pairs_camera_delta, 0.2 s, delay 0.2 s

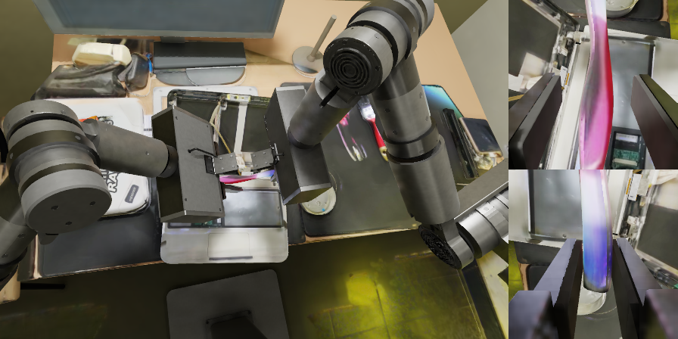R 37 5 531, -17 33 93, -19 -94 29, 13. L -37 15 513, 50 16 85, 18 94 -28, 34. Camera 652, 17 -32 -93

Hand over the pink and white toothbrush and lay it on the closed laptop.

R: grip=-3 | L: position x=-1 y=+1 z=+2 rotation rx=+0.1 ry=+0.0 rz=-0.1 grip=-34
